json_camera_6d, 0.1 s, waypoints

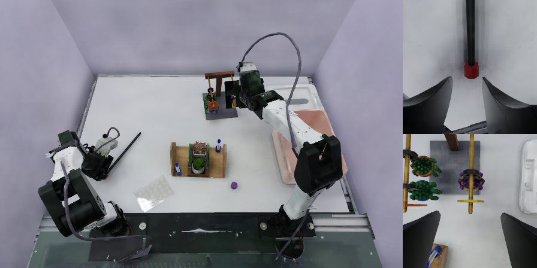R 155 -136 973, -9 -32 94, 99 -10 6, 87. L -399 154 969, 15 23 96, 87 44 -24, 44. Camera 948, 0 -52 -86
{"right": {"position": [0.155, -0.136, 0.973], "rotation": [-0.077, -0.941, -0.330, 0.993, -0.103, 0.064], "gripper": 0.087}, "left": {"position": [-0.399, 0.154, 0.969], "rotation": [0.476, -0.869, 0.135, 0.867, 0.438, -0.239], "gripper": 0.044}}

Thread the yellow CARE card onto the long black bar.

{"right": {"position": [0.154, -0.136, 0.974], "rotation": [-0.080, -0.941, -0.329, 0.992, -0.107, 0.066], "gripper": 0.088}, "left": {"position": [-0.394, 0.163, 0.981], "rotation": [0.475, -0.869, 0.136, 0.866, 0.434, -0.247], "gripper": 0.045}}
